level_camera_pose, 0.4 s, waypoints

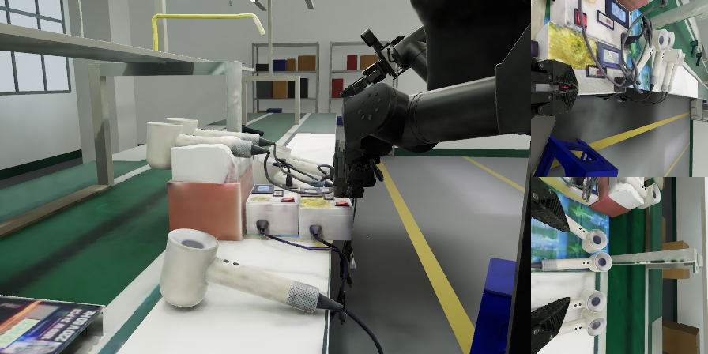R 225 54 1424, -81 58 7, 10 2 100, 95. L 179 243 951, 6 57 82, 100 1 -8, 0. Camera 339, 0 21 98, 100 1 0
R556513606419558507510502600095 L545561488506557582600501492000

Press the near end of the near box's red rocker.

L545562488506557582600501492000
